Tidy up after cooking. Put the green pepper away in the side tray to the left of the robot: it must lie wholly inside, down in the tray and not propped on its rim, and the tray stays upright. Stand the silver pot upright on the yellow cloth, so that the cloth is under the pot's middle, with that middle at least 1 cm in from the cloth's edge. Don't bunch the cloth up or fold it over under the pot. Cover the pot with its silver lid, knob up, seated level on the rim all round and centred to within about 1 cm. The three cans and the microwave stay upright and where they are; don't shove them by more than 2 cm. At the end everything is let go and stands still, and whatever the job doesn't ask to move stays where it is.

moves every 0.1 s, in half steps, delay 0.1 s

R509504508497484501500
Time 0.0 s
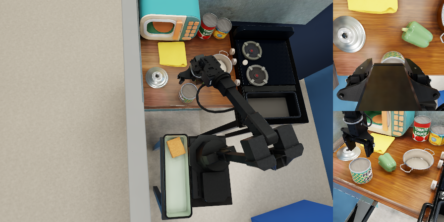C575 R541656318496600509400496498056

R516508512496464500500
R521510516496462500500
R522514517493464501500
R522514517493462501500
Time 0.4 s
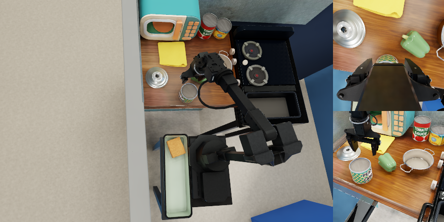C575 R543657321494600508403496475056

R523514513491462500500
R523512513491462500500
R522512514491462500500
R523514515491462500500
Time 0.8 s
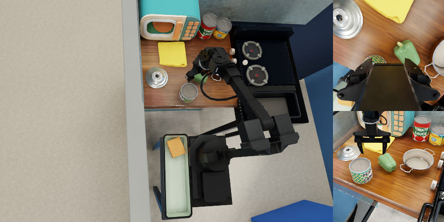C575 R548659325493600502416495445056

R522516514491462500500
R520514513493466501500
R516512509493472501500
R515510506493476501500
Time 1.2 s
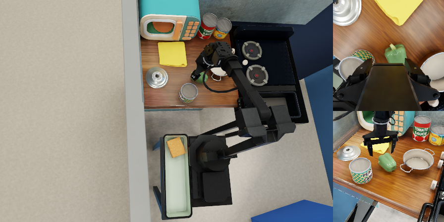C575 R552661329494600498432494427056

R508506502496486500500
R505506503496488500500
R509508505495482502500
R510510506495478502500
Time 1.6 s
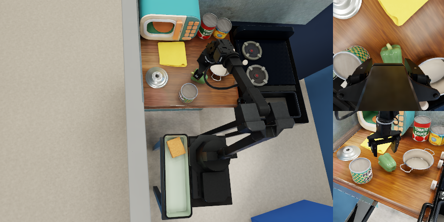C575 R553661331494600496441493420056

R511508504494478499500
R506506501494488499500
R503506499496496500500
R500504496
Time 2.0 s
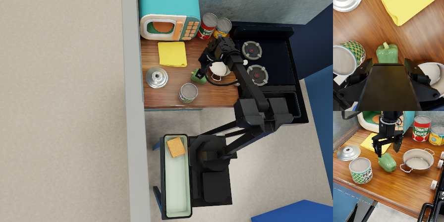C575 R554662332494600494447492416056

R500502496
R501504494
R500504496
R499504497
hold
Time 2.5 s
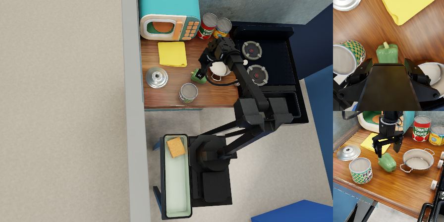C575 R555662332494600494448491415056

hold
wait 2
R499518497
R499532497500498500500
R500536496
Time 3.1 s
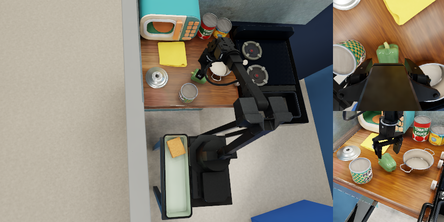C575 R555664332494600493448491415056

R499532493
R501526494
R500520496500498500500
R501520494
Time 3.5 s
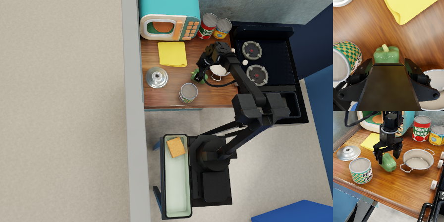C575 R555669331494600493449491414056

R503518495
R501520494
R500518496
R500512496
